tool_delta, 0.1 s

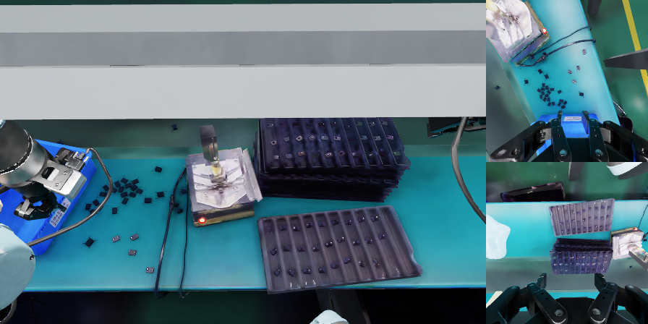R 318 334 300, 1 89 46, -100 1 1, 88. L -355 535 306, -12 97 21, -35 15 -92, 40. Camera 758, 0 81 59, 100 0 0

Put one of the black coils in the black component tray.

L545510619484508438489
